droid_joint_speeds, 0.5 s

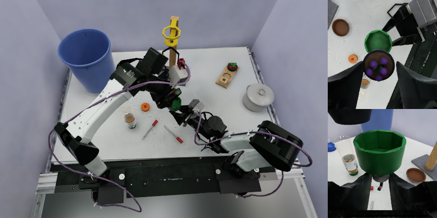R joints 47 80 14 74 -1 0, 251 -29 182, 66 74 13, 74 -67 0, 31. L joints -47 95 109 -67 17 20, 241 2 295, 19 -61 -77, -95 -31 0, 57. Camera -158 35 957, 47 -2 -88, -5 -100 0

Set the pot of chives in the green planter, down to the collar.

[0.00, 0.00, 0.00, -0.01, 0.01, -0.01, 1.00, -0.06, 0.22, 0.21, 0.04, -0.03, -0.05, 0.82]
